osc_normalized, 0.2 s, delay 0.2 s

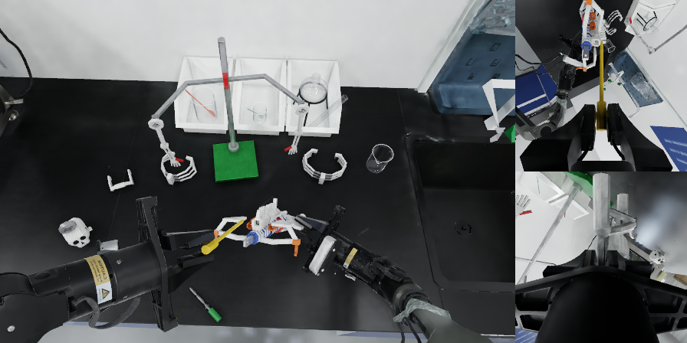R 424 -96 113, 58 79 -19, -73 40 -56, 8. L 290 64 389, 46 -73 -51, 84 18 50, 11. Camera 170 -13 839, 47 2 -88, 4 -100 0

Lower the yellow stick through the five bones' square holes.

[0.000, 0.000, 0.000, 0.000, 0.000, 0.000, 1.00, 0.001, 0.003, 0.000, 0.000, 0.000, 0.000, 1.00]
